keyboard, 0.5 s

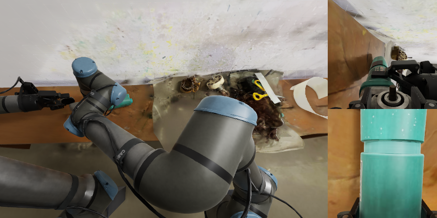R -347 689 265, -25 96 -11, 42 1 -91, 71. L -456 624 281, 91 30 28, 27 -95 13, 56. Camera 759, 1 94 35, 100 -1 0

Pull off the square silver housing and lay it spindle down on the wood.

R> x40 L> a6 r8 s1 k41 q14 l13 x41
